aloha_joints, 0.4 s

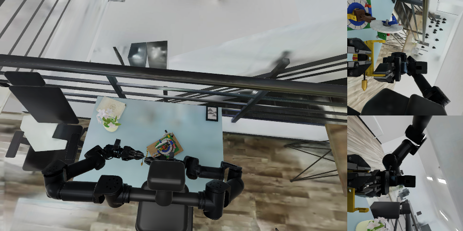R joints -26 -43 85 -128 -49 -8 4, 179 139 349, 7 99 10, 93 -3 -35, 4. L joints -59 92 -112 -121 65 -25 -56, 209 184 318, -6 -99 -10, -94 2 34, 13. Camera 72 -22 1427, 37 1 -93, 8 -100 2
[-1.035, 1.611, -1.951, -2.108, 1.133, -0.434, -0.969, 0.12, -0.452, -0.746, 1.486, -2.231, -0.855, -0.142, 0.068, 0.04]

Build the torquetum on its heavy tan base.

[-1.033, 1.611, -1.952, -2.117, 1.128, -0.433, -0.958, 0.00, -0.452, -0.747, 1.486, -2.231, -0.855, -0.142, 0.068, 0.00]
